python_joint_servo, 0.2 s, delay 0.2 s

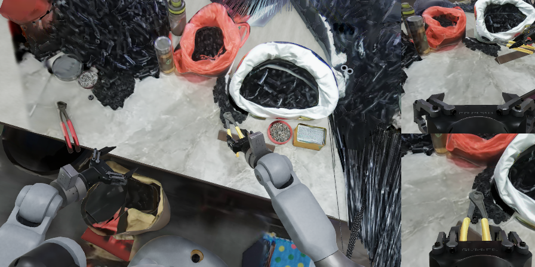R joints -19 63 -40 87 56 -41 5, 571 68 85, 46 54 -71, 76 -66 0, 50. L joints 130 -71 -73 -137 -29 30 30, 301 330 181, 78 -23 -58, -27 -96 1, 102. Camera 160 -7 1143, 31 16 -94, 46 -89 0
right.servo_j([-0.336, 1.108, -0.706, 1.519, 0.979, -0.723, 0.094])
right.gripper.move(0.050)
left.servo_j([2.262, -1.245, -1.279, -2.388, -0.501, 0.528, 0.522])
left.gripper.move(0.102)

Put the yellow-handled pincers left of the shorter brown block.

right.servo_j([-0.309, 1.421, -0.772, 1.291, 1.011, -0.714, 0.242])
right.gripper.move(0.008)
